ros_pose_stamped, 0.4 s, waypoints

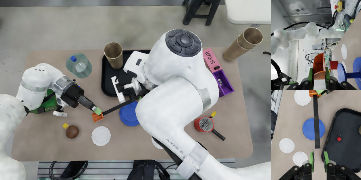R 455 -34 267, -7 21 -98, 94 33 1, 25. L 400 142 163, -59 -81 0, 0 0 -100, 26. Camera 314 -17 875, 25 1 -97, -1 -100 -1
right_pose: {position: {x: 0.4545, y: -0.0337, z: 0.2671}, orientation: {x: -0.576, y: -0.810, z: -0.067, w: 0.089}}
right_gripper: {position: 0.0245}
left_pose: {position: {x: 0.4005, y: 0.1421, z: 0.1629}, orientation: {x: -0.218, y: -0.672, z: 0.673, w: 0.221}}
left_gripper: {position: 0.0258}

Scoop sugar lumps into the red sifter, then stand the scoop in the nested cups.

right_pose: {position: {x: 0.4389, y: 0.0066, z: 0.2648}, orientation: {x: -0.568, y: -0.814, z: -0.070, w: 0.099}}
left_pose: {position: {x: 0.4005, y: 0.1421, z: 0.1628}, orientation: {x: -0.221, y: -0.674, z: 0.671, w: 0.218}}
left_gripper: {position: 0.0003}
